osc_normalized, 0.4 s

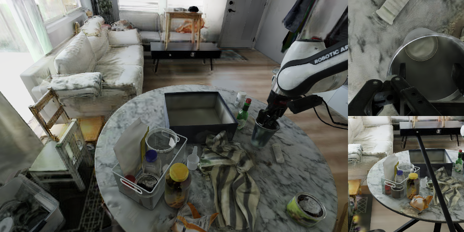R 511 -236 122, -2 0 -100, 24 97 -1, 60. Camera 370 431 585, 58 -53 -62, -65 -76 5

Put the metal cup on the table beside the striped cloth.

[-0.004, -0.003, -0.054, 0.000, -0.004, 0.004, -0.37]
